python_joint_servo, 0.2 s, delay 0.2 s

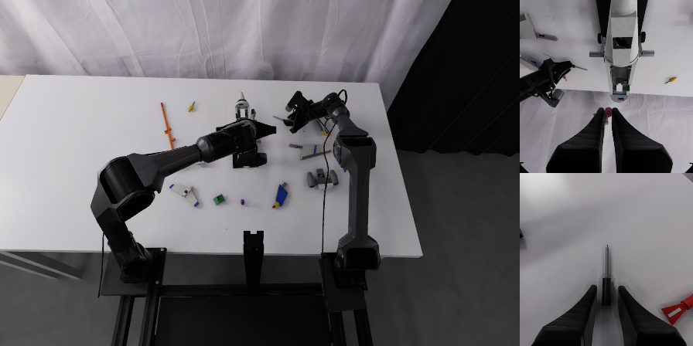R joints -5 149 -117 47 52 -86, 561 -152 18, 30 58 -76, 88 -47 0, 23. L joints -56 102 -84 42 52 104, 358 -1 219, 69 -5 -72, 0 100 -7, 8. Camera -191 -29 918, 49 -1 -87, 2 -100 2
right.servo_j([-0.092, 2.593, -2.044, 0.818, 0.905, -1.500])
right.gripper.move(0.023)
left.servo_j([-0.984, 1.782, -1.461, 0.725, 0.900, 1.821])
left.gripper.move(0.008)

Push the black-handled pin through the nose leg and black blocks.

right.servo_j([-0.092, 2.587, -2.030, 0.822, 0.894, -1.500])
right.gripper.move(0.000)
left.gripper.move(0.000)
